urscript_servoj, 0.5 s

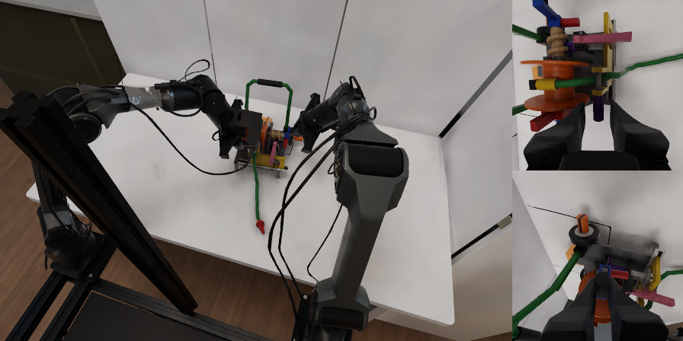R joints 10 115 -86 33 48 72, 447 -137 144, 25 47 -85, -94 -8 -32, 15. L joints -40 113 -89 4 48 46, 366 4 143, 27 -22 -94, -96 -6 -26, 29. Camera -159 -195 799, 55 16 -82, 29 -96 0
servoj([0.1730, 1.9999, -1.5078, 0.5745, 0.8412, 1.2620]) # right
rq_move(217) # right
servoj([-0.7047, 1.9751, -1.5511, 0.0656, 0.8424, 0.8002]) # left
rq_move(181) # left

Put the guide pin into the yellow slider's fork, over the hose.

rq_move(255) # right
servoj([-0.6966, 1.9681, -1.5509, 0.0657, 0.8601, 0.7994]) # left
rq_move(178) # left
